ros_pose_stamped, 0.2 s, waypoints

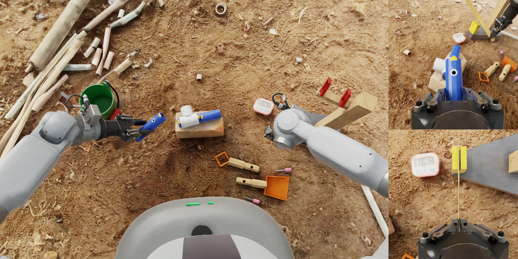R 411 -258 109, 12 -7 -99, -47 -88 0, 2. L 440 167 198, 19 -73 -66, -86 -45 25, 32. Camera 148 25 1255, 26 0 -97, -2 -100 0
right_pose: {position: {x: 0.4113, y: -0.2579, z: 0.1087}, orientation: {x: 0.967, y: -0.244, z: 0.065, w: 0.017}}
right_gripper: {position: 0.0019}
left_pose: {position: {x: 0.4401, y: 0.1672, z: 0.1982}, orientation: {x: 0.804, y: -0.428, z: 0.278, w: 0.305}}
left_gripper: {position: 0.0319}

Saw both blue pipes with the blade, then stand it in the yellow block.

right_pose: {position: {x: 0.4092, y: -0.2579, z: 0.1076}, orientation: {x: 0.968, y: -0.243, z: 0.063, w: 0.018}}
right_gripper: {position: 0.0000}
left_pose: {position: {x: 0.4397, y: 0.1658, z: 0.1978}, orientation: {x: 0.807, y: -0.423, z: 0.275, w: 0.307}}
left_gripper: {position: 0.0000}
